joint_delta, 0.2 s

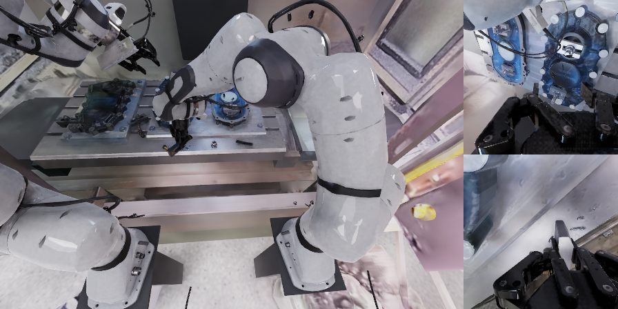R joints 36 40 7 -103 17 140 -110, 443 165 -6, -20 17 -97, -68 -73 1, 21. L joints -20 -3 20 -126 -38 140 15, 607 239 287, 36 -40 -84, -7 89 -45, 65. Camera -112 -10 683, 58 -8 -81, -8 -100 5

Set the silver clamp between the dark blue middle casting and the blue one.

R498477500494501483504479 L500503503498473489514501
